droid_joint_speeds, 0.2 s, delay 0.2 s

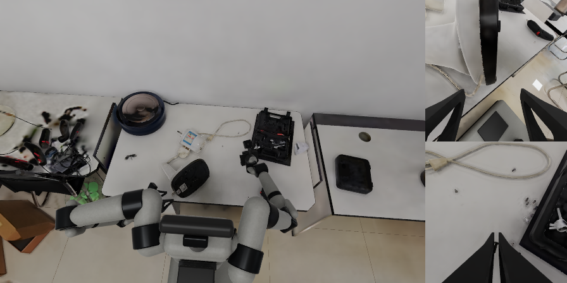R joints -12 37 -26 -90 34 25 -2, 556 -196 68, 71 27 -65, 36 -93 0, 5. L joints -13 87 -75 -110 54 -35 -22, 249 193 104, 52 -75 -41, -66 -66 37, 67. Camera -121 -34 1284, 52 2 -85, 7 -100 2

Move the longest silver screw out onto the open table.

[-0.04, 0.28, -0.16, -0.01, -0.25, -0.28, -0.66, 1.00, 0.00, 0.00, 0.00, 0.00, 0.00, 0.00, 0.00, 0.25]
